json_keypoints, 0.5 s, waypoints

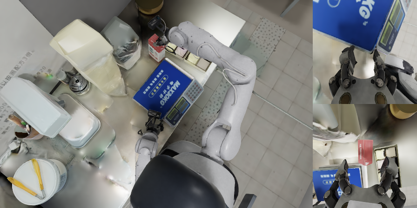R 528 -586 250, 58 -9 -81, -15 -99 0, 99. L 284 -207 108, 21 -66 -72, -94 -33 3, 50. Camera 201 -83 1214, 13 -18 -98, -82 -57 0
{"right": {"points": [458.5, -575.6, 347.5, 537.3, -527.1, 250.5, 519.3, -645.1, 250.4]}, "left": {"points": [259.3, -128.2, 195.0, 251.0, -218.6, 109.0, 317.6, -195.5, 107.1]}}

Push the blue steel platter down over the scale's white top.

{"right": {"points": [458.7, -575.6, 347.8, 537.4, -527.0, 250.8, 519.5, -645.3, 250.7]}, "left": {"points": [263.9, -145.4, 195.6, 255.0, -234.8, 108.6, 321.3, -211.5, 106.3]}}
